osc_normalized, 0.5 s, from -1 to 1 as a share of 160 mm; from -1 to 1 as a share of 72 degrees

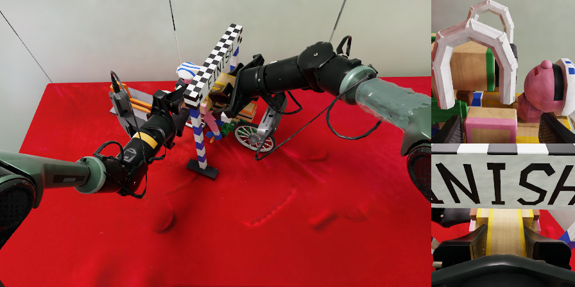R 455 2 195, 34 74 -57, 91 -42 0, 37. L 442 81 175, 84 -53 -10, 9 -5 100, 51. Camera 13 -3 693, 52 3 -85, -1 -100 -4

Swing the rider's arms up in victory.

[0.000, 0.000, 0.000, 0.000, 0.000, 0.000, 0.28, 0.007, -0.003, -0.005, 0.000, 0.000, 0.000, -0.04]
